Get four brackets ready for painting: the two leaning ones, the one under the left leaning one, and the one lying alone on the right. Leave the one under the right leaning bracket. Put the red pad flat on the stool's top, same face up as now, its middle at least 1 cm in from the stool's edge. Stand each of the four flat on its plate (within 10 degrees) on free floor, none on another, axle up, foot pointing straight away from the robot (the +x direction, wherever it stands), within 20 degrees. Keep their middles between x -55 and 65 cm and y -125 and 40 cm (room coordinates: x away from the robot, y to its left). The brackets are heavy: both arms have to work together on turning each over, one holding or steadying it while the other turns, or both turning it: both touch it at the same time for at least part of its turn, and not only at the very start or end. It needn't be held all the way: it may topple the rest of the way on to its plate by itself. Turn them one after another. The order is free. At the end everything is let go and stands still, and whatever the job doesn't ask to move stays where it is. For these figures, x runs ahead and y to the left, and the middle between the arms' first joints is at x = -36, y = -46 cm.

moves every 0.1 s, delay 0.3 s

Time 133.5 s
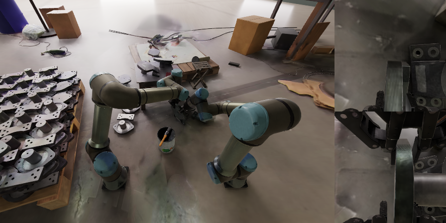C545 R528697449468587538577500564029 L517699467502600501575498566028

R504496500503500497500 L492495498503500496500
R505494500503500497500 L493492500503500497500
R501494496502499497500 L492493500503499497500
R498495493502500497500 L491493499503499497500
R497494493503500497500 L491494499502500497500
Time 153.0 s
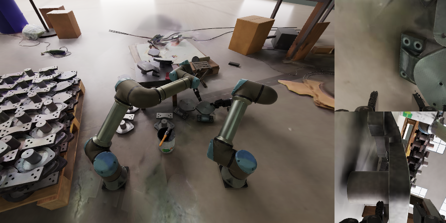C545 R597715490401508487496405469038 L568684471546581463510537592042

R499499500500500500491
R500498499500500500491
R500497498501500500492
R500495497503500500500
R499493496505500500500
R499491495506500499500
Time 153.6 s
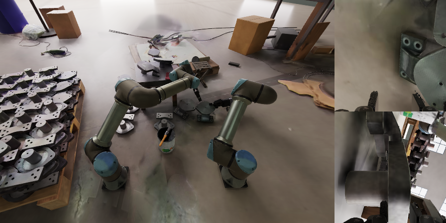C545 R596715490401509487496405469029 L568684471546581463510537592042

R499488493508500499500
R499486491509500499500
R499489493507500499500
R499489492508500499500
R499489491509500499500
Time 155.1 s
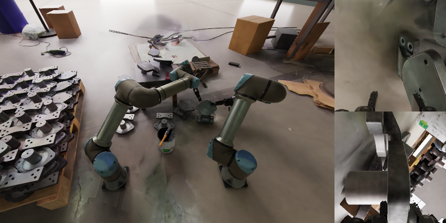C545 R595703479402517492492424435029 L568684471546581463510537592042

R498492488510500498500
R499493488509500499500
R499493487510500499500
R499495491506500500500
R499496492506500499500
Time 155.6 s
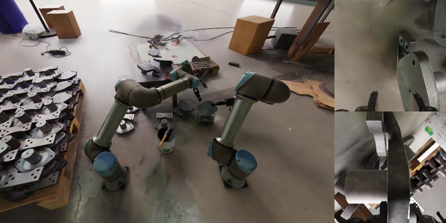C545 R594700474402520495490435424029 L568684471546581463510537592042

R499496492505500499500
R499495490507499499500
R499496491506499500500
R499497492505500500500
R499497493504500500500
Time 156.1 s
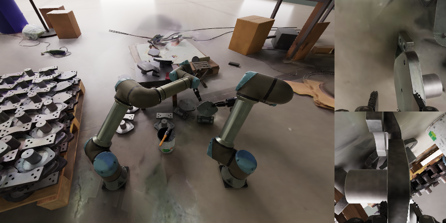C545 R593698470403522498489444418029 L568684471546581463510537592042

R499498493504500499500
R500498494504500499500
R500498494504500499500
R500499495504500500500
R500499495503500500500
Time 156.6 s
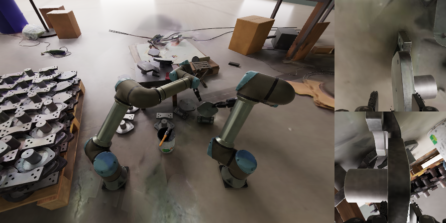C545 R593696467403523499489451414029 L568684471546581463510537592042

R500499495503500500500
R500499496
R500499496502500500500
R500499496502500500500
R500499497
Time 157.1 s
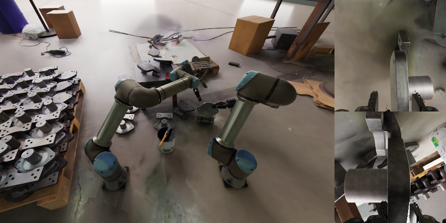C545 R593696465403523501489455411029 L568684471546581463510537592042

R500499498
R500499498501500499500
R500499497502500499500
R500500496
R500500496502500500500
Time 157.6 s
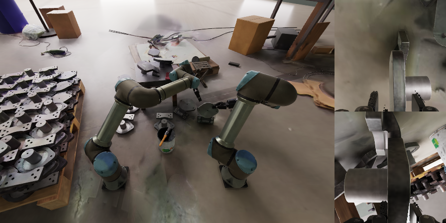C545 R593696463403523501489458410029 L568684471546581463510537592042

R500500496502500500500
R500499497
R500499497502500500500
R500500498
hold
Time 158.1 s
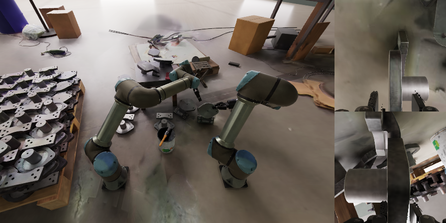C545 R593695462403524502488460409029 L568684471546581463510537592042

hold
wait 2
L503506497
L507513494
L512522490
L514525489
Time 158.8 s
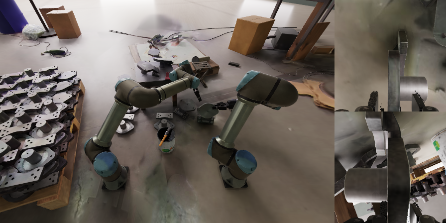C545 R593695462403524502488462408029 L568684471546581463510537592042

L513525489
L511522490
L509519492501500500495
L509517492501500500495
L505510496500500500495
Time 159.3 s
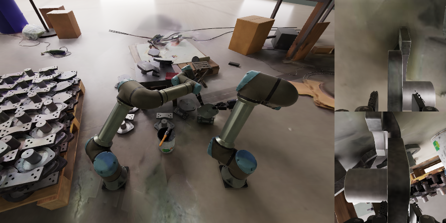C545 R593695462403524502488462408029 L573693466546581463510537592042

L502505498
hold
hold
hold
R500499498 L499500500500500500491
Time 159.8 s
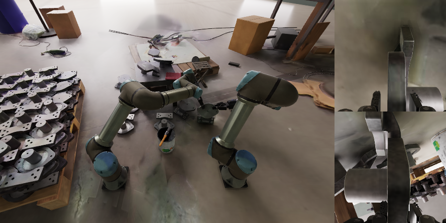C545 R593695462403524502488462408029 L576698464546581463510537592036

R500498496 L500500500500500500491
R499498493502500500500 L500500499502500500491
R499497492503500499500 L500499499503500500500
R498497491505499499500 L499499496505500499500
R498498491505499499500 L499499495506500499500
R498498488508500499500 L498499490508500499500
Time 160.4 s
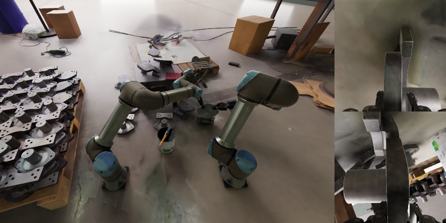C545 R593695460403524503488463408029 L576698464546581464510536593028

R498499485510500499500 L498498487510500499500
R497499481513500499500 L498498483513500499500
R498500481514500499500 L498498482514500499500
R498501479514500498500 L498499480515500499500
R498502480514500498500 L498500480514500498500
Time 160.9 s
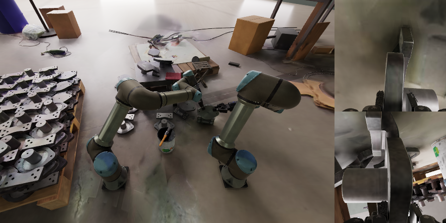C545 R592694455403525505488472405029 L575698461547583471511527596028

R497503480514500498500 L498500480515500498500
R498503481515500498500 L498501481514500498500
R498503482514500498500 L498501482514500498500
R499503484513500498500 L498500484512500498500
R499503488509500499500 L498500487509500499500
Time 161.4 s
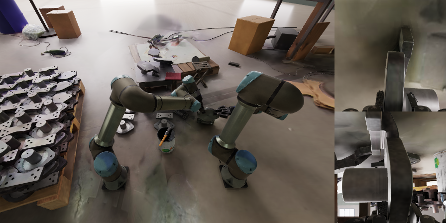C545 R591695446404525510488494401029 L574698452549587490511505599028

R499502491507500499500 L499500490507500499500
R502498499505500499500 L498497493505500499500
R505495505505500499500 L497494494505500499500
R507493505504500499500 L496492495504499500500
R506494499504501500500 L496493494504500500500
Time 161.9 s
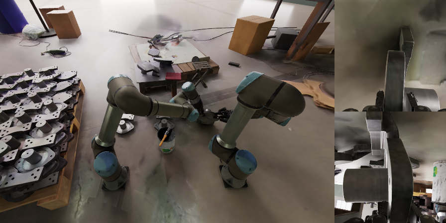C545 R590697439404525514488511401029 L573699445551586505511487599028

R505495494504501500500 L496494493504500500500
R504495493504500500500 L496493493504500499500
R505495494504500499500 L496493493504500499500
R505494494504500499500 L495494493504500499500
R505495494505501499500 L495494493504500499500
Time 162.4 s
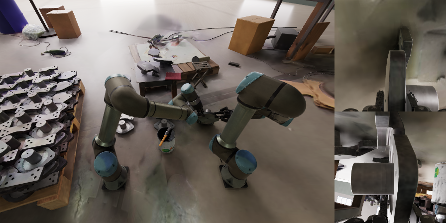C545 R592694439405525516488518402029 L571697443551585511511481598028

R505495493504500499500 L495494492504500499500
R506494495 L495492494
R506492496 L495489498
R509489498501500500507 L493485499501500500507
R511487496501500500507 L491485497500500500507
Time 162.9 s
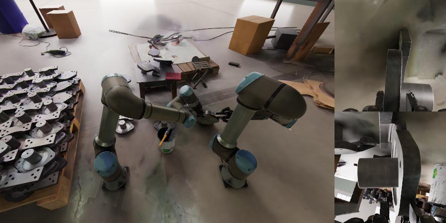C545 R594692435405525518488524404029 L569695439552584516511475596028

R511487497501501500513 L491485497500500500513
R509489497500501500507 L493488497500500500507
R505494499500500500506 L495494499500500500507
R503497500 L497497499
hold
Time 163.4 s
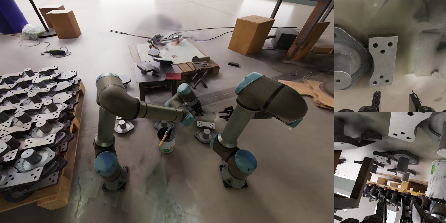C545 R598687433405524518488525404039 L566689438552583517511474596038

hold
hold
R500492501500500499512 L494494496500500500507
R500484501500500499512 L488490491500500500507
R500469501500500500534 L475480482500500500523
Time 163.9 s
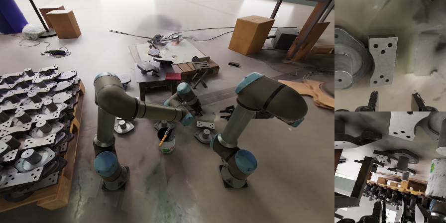C545 R599686433405524518488525404043 L565688438552583517511474596041

R500461500500500500523 L467474476500500500517
R500463500501501500532 L460468472500500500531
R500471500500501499520 L461469472500500500519
R501485501500500500510 L469475478500500500522
R501493501 L477482484500500500510
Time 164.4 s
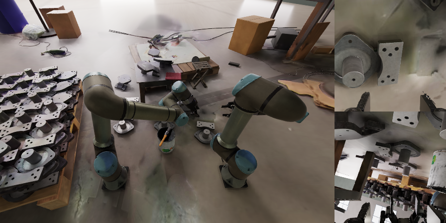C545 R599676433405525518489525404073 L556681431552583517511474596063

L489492493500500500507
L495497497
hold
hold
hold
